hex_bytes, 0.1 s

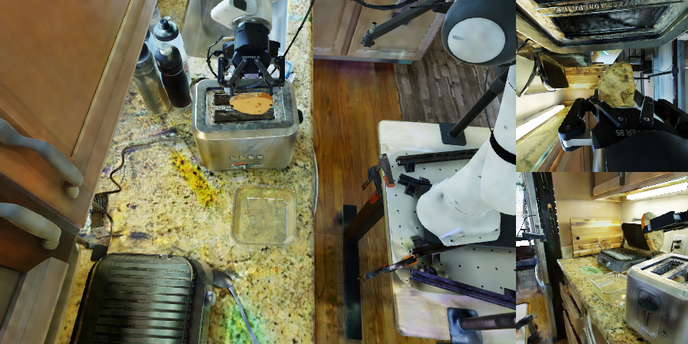R -13 556 440, 0 35 -94, 100 -5 -2, 78. Camera 850, 0 89 45, 100 0 0

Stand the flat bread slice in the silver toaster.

80B7FA7DB7EA7D57E51CB
